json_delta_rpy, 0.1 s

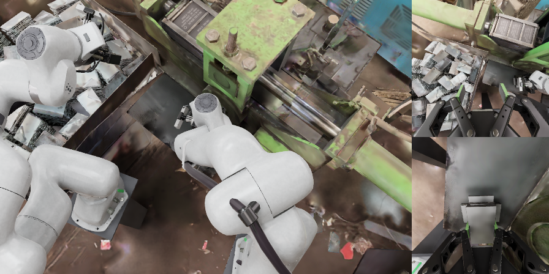R 311 11 39, 0 -4 -100, 100 1 0, 56. L 347 363 389, 47 -2 -88, 1 -100 3, 88. Camera -65 -118 1379, 27 10 -96, 36 -93 0

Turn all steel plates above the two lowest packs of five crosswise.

{"right": {"grip": 0.17}}
